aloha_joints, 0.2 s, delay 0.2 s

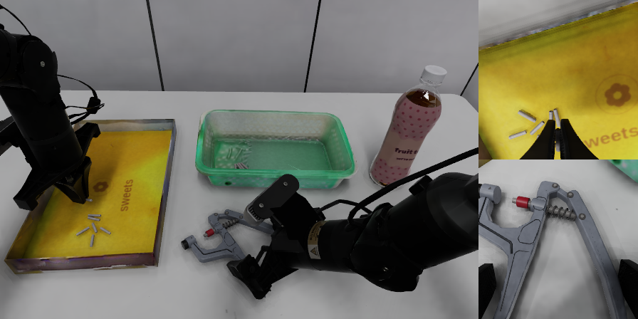R joints 41 113 -36 -12 -25 5, 284 -30 16, 45 53 -72, 76 -65 -1, 98. L joints -10 109 -70 1 54 -87, 346 252 57, -1 0 -100, 98 -22 -1, 3. Camera 15 2 445, 73 0 -68, 1 -100 1
[-0.172, 1.902, -1.216, 0.011, 0.944, -1.522, 0.03, 0.720, 1.977, -0.631, -0.208, -0.441, 0.081, 0.99]

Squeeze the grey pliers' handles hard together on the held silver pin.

[-0.181, 1.886, -1.228, 0.011, 0.973, -1.496, 0.00, 0.720, 1.977, -0.631, -0.208, -0.441, 0.081, 1.00]
